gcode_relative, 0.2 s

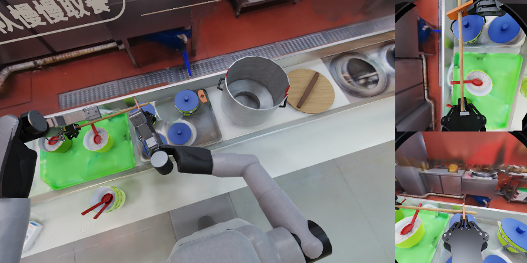R 578 120 152, 95 15 -26, 16 -99 0, 6. L 589 375 156, 38 2 -92, -92 -6 -38, 9. Camera 187 4 845, 32 -11 -94, -31 -95 0

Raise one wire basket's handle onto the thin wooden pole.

T1 G91 G1 X0.8 Y-2.2 Z0.0 A0.0 B0.0 C-0.2 S0.0
T2 G91 G1 X1.0 Y-12.7 Z-0.3 A0.1 B0.9 C-0.4 S0.0
